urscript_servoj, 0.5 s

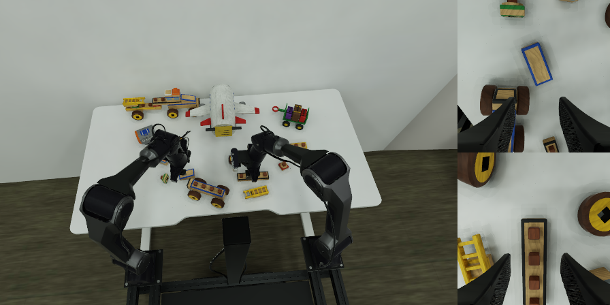R joints 30 113 -71 11 49 -66, 309 -81 58, 0 17 -98, 100 -1 0, 49. L joints -26 97 -68 0 55 -100, 313 157 123, 13 -9 -99, 95 -27 15, 43. Camera -145 19 1007, 50 -3 -87, -7 -100 -1
servoj([0.5292, 1.9740, -1.2456, 0.1882, 0.8545, -1.1508]) # right
rq_move(130) # right
servoj([-0.4499, 1.6946, -1.1781, 0.0033, 0.9626, -1.7421]) # left
rq_move(146) # left

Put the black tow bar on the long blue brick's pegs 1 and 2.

servoj([0.5444, 2.0305, -1.2155, 0.2036, 0.7684, -1.1526]) # right
rq_move(128) # right
rq_move(144) # left
